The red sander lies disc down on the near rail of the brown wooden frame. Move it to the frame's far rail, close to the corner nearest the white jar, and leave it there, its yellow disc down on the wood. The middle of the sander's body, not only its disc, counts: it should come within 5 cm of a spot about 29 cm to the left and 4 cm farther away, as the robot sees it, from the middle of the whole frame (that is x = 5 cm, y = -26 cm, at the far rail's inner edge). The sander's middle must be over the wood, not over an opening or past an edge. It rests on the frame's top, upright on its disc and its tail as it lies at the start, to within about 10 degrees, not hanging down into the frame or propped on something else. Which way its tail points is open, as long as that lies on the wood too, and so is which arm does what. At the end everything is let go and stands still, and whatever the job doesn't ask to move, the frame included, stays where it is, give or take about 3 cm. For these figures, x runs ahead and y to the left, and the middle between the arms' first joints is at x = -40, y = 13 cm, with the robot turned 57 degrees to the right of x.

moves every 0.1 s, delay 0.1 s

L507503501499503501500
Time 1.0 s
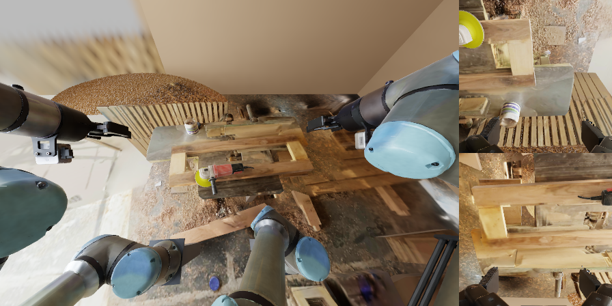C557 R583583332498588548400501493088 L411583320497587549400501492088

L514506501498506501500
L530514503496512503500
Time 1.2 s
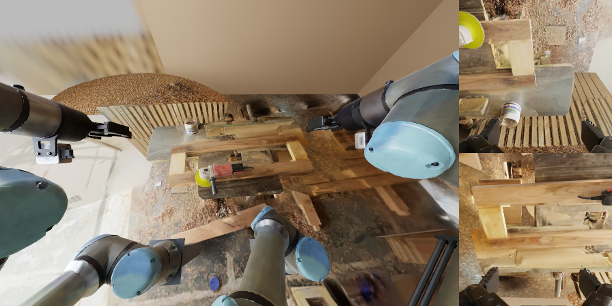C557 R583583332498588548400501493088 L412583320497588548400500494088

L540519504495516504500
L555526507493522506500
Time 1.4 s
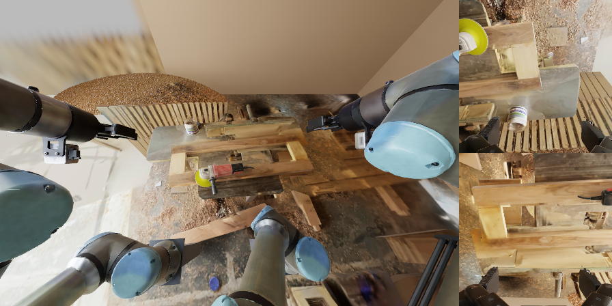C557 R583583332498588548400501493088 L417585320500589546400499502088

L560529507492525506500
L565533507490527507500
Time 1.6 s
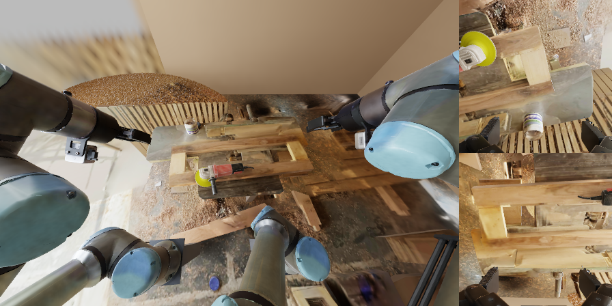C557 R583583332498588548400501493088 L427590321502591542401495516088

L565534506490526506500
L564535506491526507500
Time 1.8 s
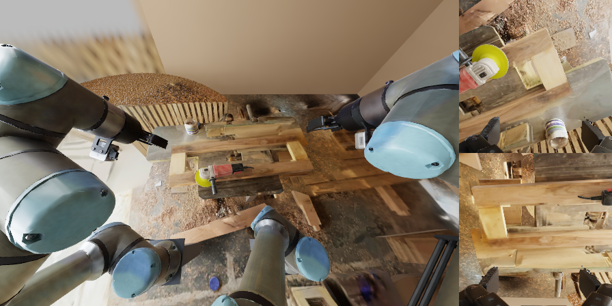C557 R583583332498588548400501493088 L438596323505593536406493532088

L563535507491526506500
L562537507491527506500
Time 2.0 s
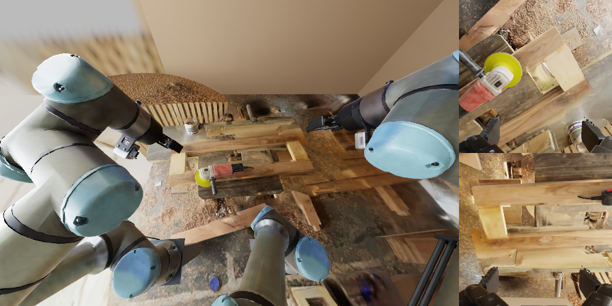C557 R583583332498588548400501493088 L450602324507595530412491548088

L562538507491527506500
L560540506492527506500
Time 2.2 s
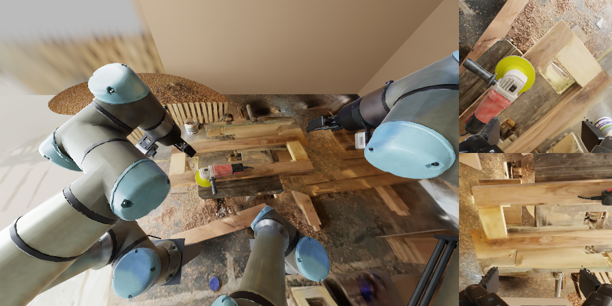C557 R583583332498588548400501493088 L461609325508597523422492562088

L559541506492527506500
L555546506491526506500
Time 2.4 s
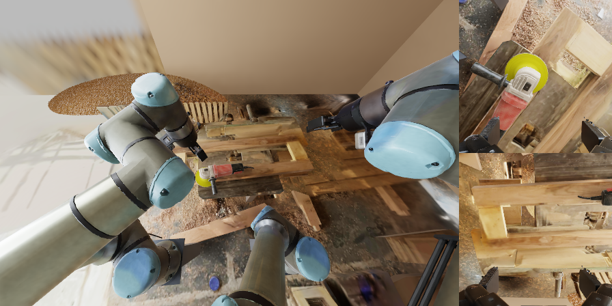C557 R583583332498588548400501493088 L471616326507598516434492575088

L553549506491526506500
L541549504492524506500
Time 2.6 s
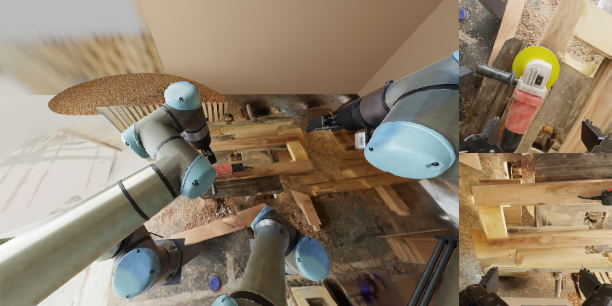C557 R583583332498588548400501493088 L481625327505599510447495585088

L531547503493522505500
L516536502495515504500
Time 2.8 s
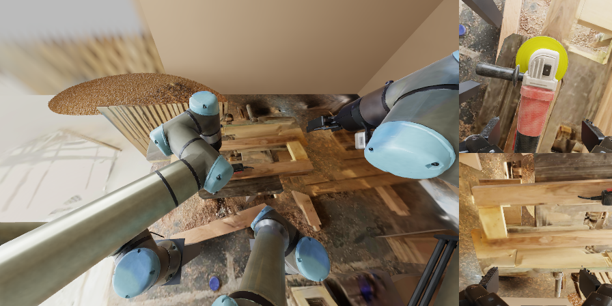C557 R583583332498588548400501493088 L488634328503600504461497592088

L509528501497511503500
L503514500499505501500
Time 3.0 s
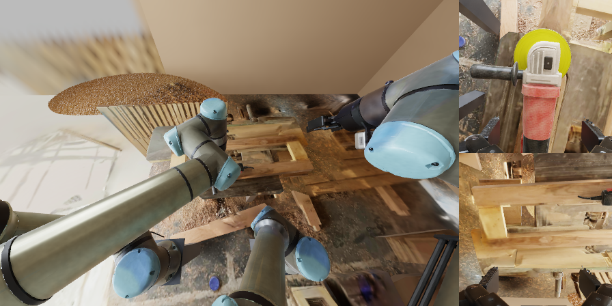C557 R583583332498588548400501493088 L491640328501600501470500595088

L501507500
hold
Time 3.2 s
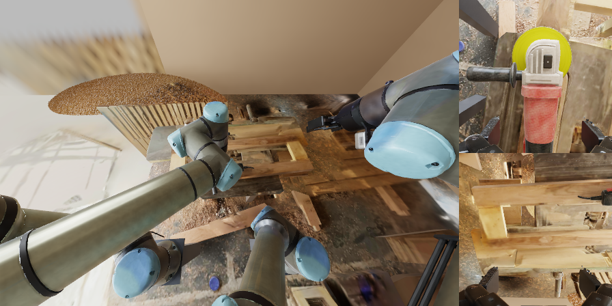C557 R583583332498588548400501493088 L492642328500600500473500596088

hold
hold
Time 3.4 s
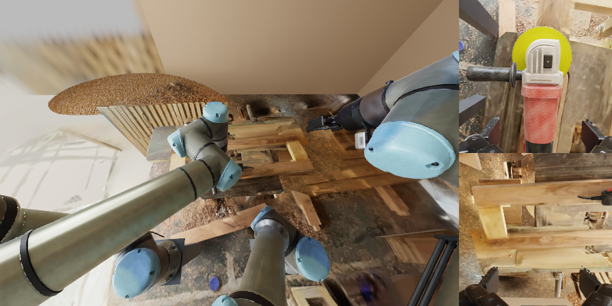C557 R583583332498588548400501493088 L492643328500600500473500596088

hold
L501508500
L501516501
L501532501
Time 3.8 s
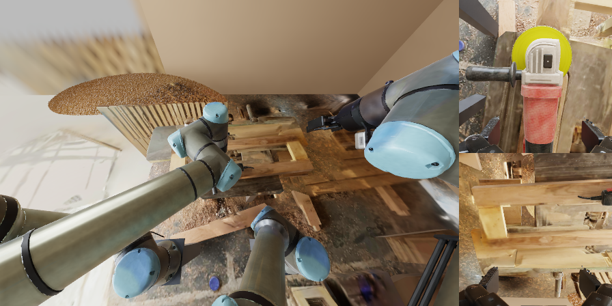C557 R583583332498588548400501493088 L492644328500600500473500596088

L501542501
L501549500
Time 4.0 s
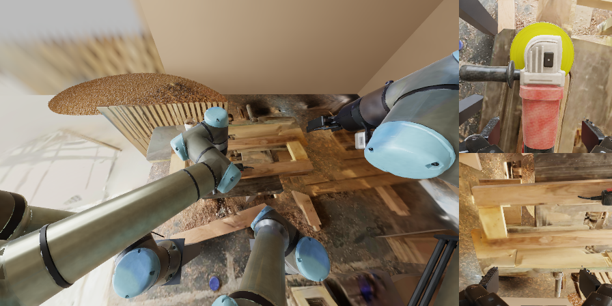C557 R583583332498588548400501493088 L492650329500600500473500596088

L501549500
L500542499
